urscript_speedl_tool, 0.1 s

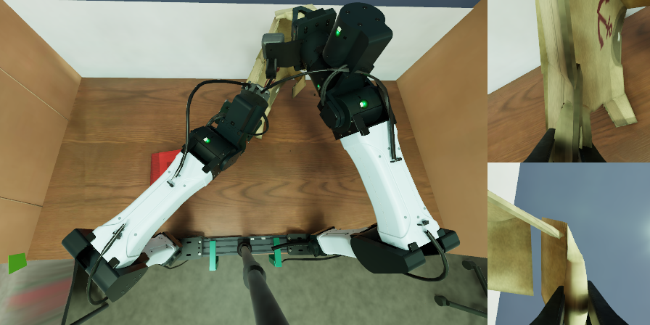R 122 278 411, -18 9 98, -22 -97 5, 12. L 12 468 315, 10 56 82, 87 35 -35, 11. Camera 785, 3 95 32, 100 -4 0

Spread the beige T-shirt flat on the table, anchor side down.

speedl(in_tool([0.000, 0.000, 0.000, 0.00, 0.00, 0.00]), a=5) # right
rq_move(255) # right
speedl(in_tool([0.000, 0.000, 0.000, 0.00, 0.00, 0.00]), a=5) # left
rq_move(255) # left
